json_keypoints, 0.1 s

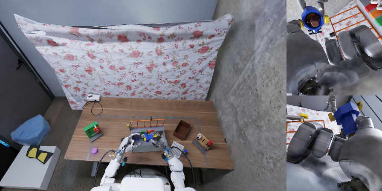R 381 -45 330, -5 89 46, -97 -16 19, 33, tips -53 -139 234, -51 -183 235, -22 -137 133, -3 -139 130, 16 -145 125. L 365 37 321, 15 -99 -1, 97 15 -18, 66, tips -83 126 222, -84 204 222, -35 144 124, -15 144 123, 4 153 118. Camera -81 -19 1332, 65 3 -76, 3 -100 -2
{"right": {"points": [387.0, -151.5, 274.3, 406.3, -41.1, 324.8, 354.9, -49.4, 334.8], "thumb": [-53.5, -139.4, 234.4], "index": [-50.6, -182.9, 234.7], "middle": [-21.8, -137.1, 133.3], "ring": [-2.8, -139.1, 130.1], "little": [16.1, -145.4, 124.6]}, "left": {"points": [346.4, 155.4, 321.5, 406.6, 43.3, 313.0, 322.9, 30.2, 328.5], "thumb": [-83.5, 125.5, 221.9], "index": [-83.6, 203.7, 221.6], "middle": [-35.1, 143.9, 124.1], "ring": [-15.3, 144.2, 123.4], "little": [4.4, 152.7, 117.5]}}

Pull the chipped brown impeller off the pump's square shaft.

{"right": {"points": [386.9, -151.4, 274.2, 390.3, -43.6, 327.7, 370.9, -46.7, 331.4], "index": [-50.5, -182.7, 234.6], "middle": [-21.7, -137.1, 133.4]}, "left": {"points": [346.3, 152.4, 320.6, 408.3, 40.6, 313.6, 321.0, 27.2, 329.9], "index": [-83.6, 203.6, 221.7], "middle": [-35.1, 143.8, 124.1]}}
